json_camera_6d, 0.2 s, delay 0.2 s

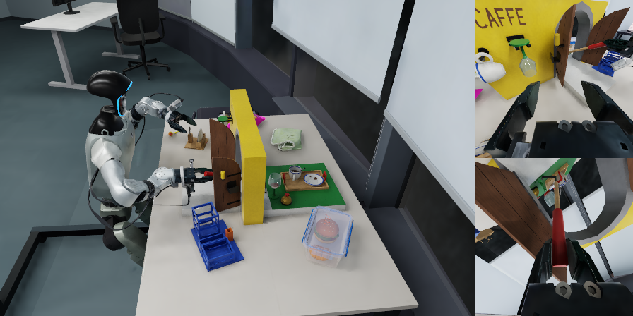R -87 59 1206, 98 -3 19, -10 -93 35, 18. L -200 -127 1445, 84 48 -23, -49 50 -72, 64. Camera 909, 0 -82 -57
{"right": {"position": [-0.087, 0.059, 1.206], "rotation": [-0.163, 0.358, 0.919, -0.098, -0.933, 0.346], "gripper": 0.018}, "left": {"position": [-0.200, -0.127, 1.445], "rotation": [0.232, -0.720, -0.654, -0.485, 0.497, -0.720], "gripper": 0.064}}

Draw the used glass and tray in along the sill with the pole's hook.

{"right": {"position": [-0.086, 0.053, 1.206], "rotation": [-0.156, 0.361, 0.920, -0.115, -0.931, 0.346], "gripper": 0.000}, "left": {"position": [-0.200, -0.127, 1.445], "rotation": [0.232, -0.720, -0.654, -0.485, 0.497, -0.720], "gripper": 0.066}}
